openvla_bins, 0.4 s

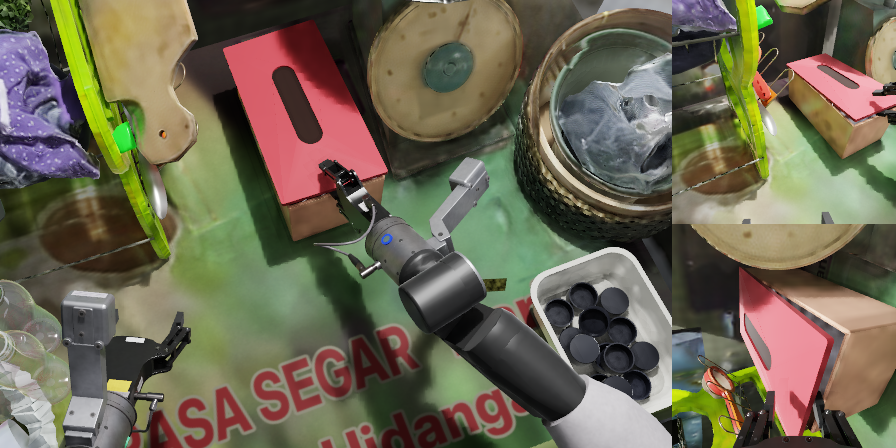R -4 -55 1056, -47 -49 74, 26 72 64, 35. L -219 112 946, 7 -53 85, 100 8 -3, 69. Camera 1101, 0 -39 -92

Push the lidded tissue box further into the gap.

134 141 127 132 135 143 87 128 128 128 128 128 128 253
